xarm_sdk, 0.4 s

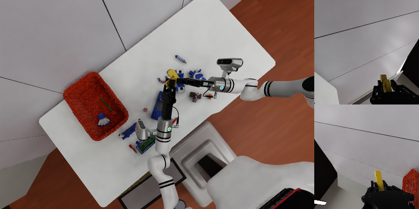R 443 -65 278, 60 74 30, 45 0 -89, 17. L 455 -35 285, 68 -65 33, -45 -1 89, 29. Camera 381 80 825, 8 -6 -100, -61 -79 0
right.set_servo_cartesian([443.4, -65.0, 278.5, -71.2, -19.5, -45.8])
right.set_gripper_position(239)
left.set_servo_cartesian([455.5, -35.3, 285.5, 69.5, -17.3, 52.5])
left.set_gripper_position(391)

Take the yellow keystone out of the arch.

right.set_servo_cartesian([443.4, -65.1, 278.7, -71.2, -19.5, -45.8])
right.set_gripper_position(0)
left.set_servo_cartesian([456.3, -37.4, 285.9, 69.6, -17.3, 52.3])
left.set_gripper_position(383)
